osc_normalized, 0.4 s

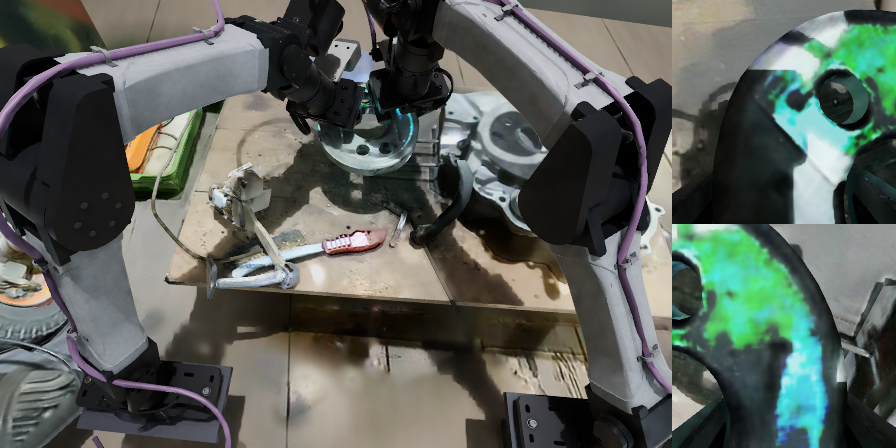R 435 -33 139, 23 5 -97, 33 -94 3, 54. L 445 67 127, 44 -30 -85, -36 -92 14, 62. Camera -31 10 618, 47 8 -88, 9 -99 -4

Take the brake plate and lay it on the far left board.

[-0.001, 0.003, 0.002, -0.006, 0.004, 0.015, 0.33, 0.017, 0.004, 0.066, 0.039, -0.013, -0.011, -0.75]
